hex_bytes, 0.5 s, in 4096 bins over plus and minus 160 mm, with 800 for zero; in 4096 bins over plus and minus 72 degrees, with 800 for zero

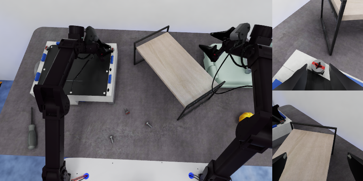R 298 554 513, -70 35 62, 67 3 74, 88. L -124 713 598, 77 52 38, 45 -2 -89, 30. Camera 861, 1 89 45, 100 -1 0

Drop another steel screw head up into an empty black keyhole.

8008008008008008000008ABA3E7767B7761638A98
